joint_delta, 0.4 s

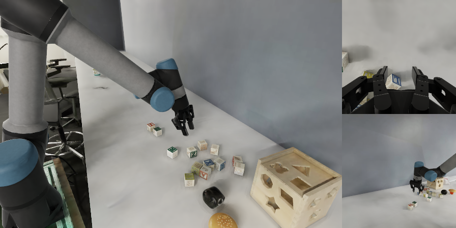R joints -192 -73 114 -147 -102 -123, 584 -43 64, 21 -25 -95, 94 33 12, 44. Camera 94 -568 495, 54 71 -45, 80 -61 0

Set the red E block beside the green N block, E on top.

R438560497313396268501
